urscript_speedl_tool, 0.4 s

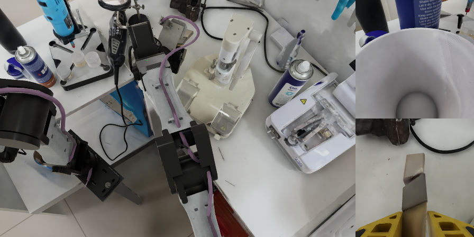R -5 767 493, 39 63 67, 88 -5 -47, 22. L -408 765 330, 1 39 92, 100 2 -1, 60. Camera 829, 0 94 34, 100 0 0

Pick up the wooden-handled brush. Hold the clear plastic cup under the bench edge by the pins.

speedl(in_tool([-0.026, 0.047, -0.160, 0.16, -0.05, -0.13]), a=5) # right
rq_move(255) # right
speedl(in_tool([0.076, 0.013, -0.038, -0.20, -0.04, 0.09]), a=5) # left
rq_move(98) # left
